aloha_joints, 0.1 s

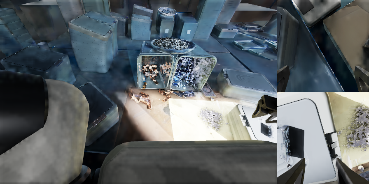R joints -64 106 -74 -108 -48 -53 -33, 274 -444 138, 4 -2 -100, 54 84 1, 42. L joints -28 134 -46 -91 51 -89 -99, 194 480 302, -21 -31 -93, -82 58 0, 89. Torso joints 555. Base. Camera 64 61 531, 68 0 -73, -1 -100 -1
[-0.483, 2.331, -0.809, -1.588, 0.899, -1.562, -1.736, 0.99, -1.114, 1.854, -1.295, -1.877, -0.830, -0.921, -0.574, 0.46, 0.555, 0.000, 0.000, 0.000]

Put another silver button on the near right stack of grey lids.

[-0.483, 2.331, -0.809, -1.588, 0.899, -1.562, -1.736, 0.99, -1.118, 1.803, -1.278, -1.897, -0.850, -0.906, -0.590, 0.54, 0.555, 0.000, 0.000, 0.000]
